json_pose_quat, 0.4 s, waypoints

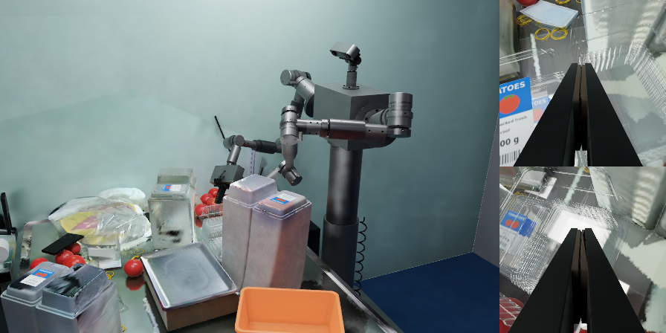R 488 -132 151, 49 49 -72, 46 -85 -27, 0. L 478 -15 145, 77 -12 -63, -21 -98 -7, 0. Camera 976 1617 969, -32 -88 -34, -94 34 0
{"right": {"position": [0.488, -0.132, 0.151], "rotation": [0.208, -0.909, -0.183, -0.310], "gripper": 0.000}, "left": {"position": [0.478, -0.015, 0.145], "rotation": [0.014, 0.896, -0.109, 0.430], "gripper": 0.000}}

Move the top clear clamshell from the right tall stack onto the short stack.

{"right": {"position": [0.488, -0.130, 0.141], "rotation": [0.209, -0.909, -0.183, -0.310]}, "left": {"position": [0.478, -0.017, 0.136], "rotation": [0.015, 0.896, -0.108, 0.430]}}
